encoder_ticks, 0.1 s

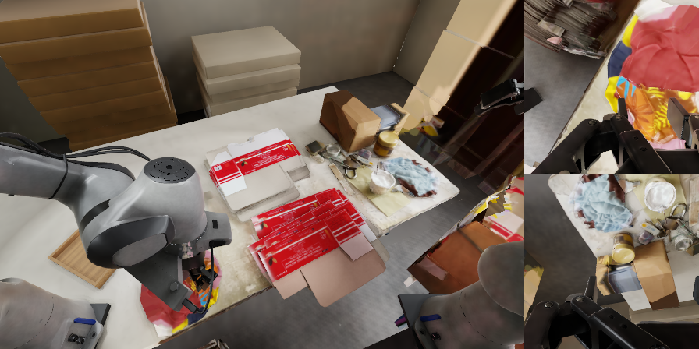R joints -4 -63 -8 -160 -4 126 -10, 347 -532 399, 47 1 -88, -2 100 0, 87. L joints -36 -17 -40 -161 -27 138 -20, 82 154 115, -14 9 -99, 56 83 -1, 43. Camera -119 -8 720, 66 -1 -75, -1 -100 0
2006,1329,1960,225,2005,3479,1939,87,1638,1853,1594,217,1741,3618,1822,43

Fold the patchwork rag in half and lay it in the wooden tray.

2006,1329,1960,225,2005,3479,1939,87,1631,1879,1579,229,1733,3639,1806,42
